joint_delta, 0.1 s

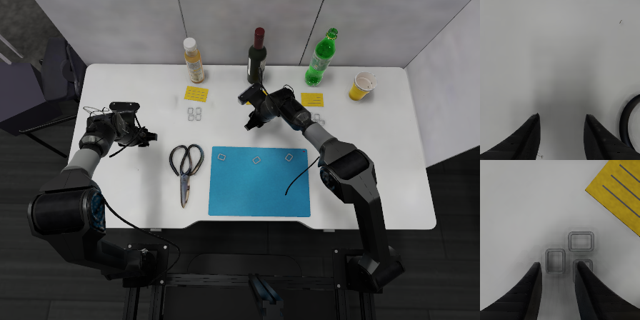R joints 32 141 -115 3 51 -16, 470 -9 40, 24 24 -94, 70 -71 -1, 25. L joints 7 100 -60 -4 39 11, 358 354 93, 23 -1 -97, -1 -100 1, 33. Camera 40 47 912, 30 -1 -95, 2 -100 1

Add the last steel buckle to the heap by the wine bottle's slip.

R460388668494449537510 L500500500500500500501
